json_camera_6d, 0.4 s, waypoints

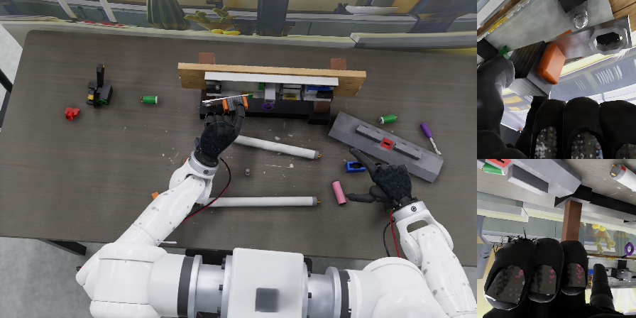R 329 41 1169, -66 -4 75, -5 100 1, 91, tips -53 -98 202, -43 -216 199, 2 -128 109, 15 -127 98, 24 -125 89. L -10 -131 1134, 54 -66 52, 5 -60 -80, 29, tips -14 139 192, -8 173 188, -18 123 105, -6 123 93, 0 126 80. Camera 1253, 1 -34 -94
{"right": {"position": [0.329, 0.041, 1.169], "rotation": [0.754, 0.025, 0.656, -0.046, 0.999, 0.015], "gripper": 0.091, "thumb": [-0.053, -0.098, 0.202], "index": [-0.043, -0.216, 0.199], "middle": [0.002, -0.128, 0.109], "ring": [0.015, -0.127, 0.098], "little": [0.024, -0.125, 0.089]}, "left": {"position": [-0.010, -0.131, 1.134], "rotation": [-0.838, -0.460, 0.295, 0.047, -0.598, -0.800], "gripper": 0.029, "thumb": [-0.014, 0.139, 0.192], "index": [-0.008, 0.173, 0.188], "middle": [-0.018, 0.123, 0.105], "ring": [-0.006, 0.123, 0.093], "little": [0.000, 0.126, 0.080]}}

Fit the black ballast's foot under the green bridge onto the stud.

{"right": {"position": [0.329, 0.041, 1.169], "rotation": [0.754, 0.025, 0.656, -0.046, 0.999, 0.015], "gripper": 0.091, "thumb": [-0.053, -0.098, 0.202], "index": [-0.043, -0.216, 0.199], "middle": [0.002, -0.128, 0.109], "ring": [0.015, -0.127, 0.098], "little": [0.024, -0.125, 0.089]}, "left": {"position": [-0.006, -0.135, 1.132], "rotation": [-0.838, -0.466, 0.286, 0.050, -0.586, -0.809], "gripper": 0.000, "thumb": [-0.015, 0.138, 0.192], "index": [-0.008, 0.174, 0.188], "middle": [-0.018, 0.123, 0.105], "ring": [-0.006, 0.123, 0.093], "little": [0.000, 0.126, 0.080]}}
